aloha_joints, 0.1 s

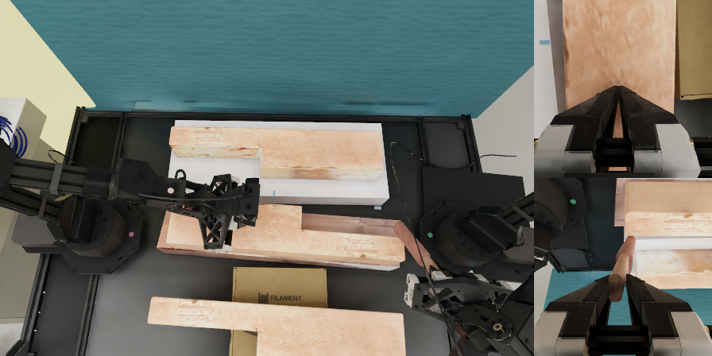R joints 53 -14 12 -20 115 -44, -110 -267 270, 50 -3 -87, 5 100 0, 11. L joints 0 -12 36 -2 36 5, 0 86 160, -3 -49 -87, -100 5 1, 0. Camera -182 29 915, 35 1 -94, 2 -100 0
[0.005, -0.216, 0.635, -0.035, 0.634, 0.088, 0.00, 0.917, -0.236, 0.216, -0.349, 2.003, -0.768, 0.19]

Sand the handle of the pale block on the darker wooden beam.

[0.005, -0.204, 0.649, -0.034, 0.642, 0.085, 0.00, 0.917, -0.235, 0.216, -0.348, 2.003, -0.768, 0.00]
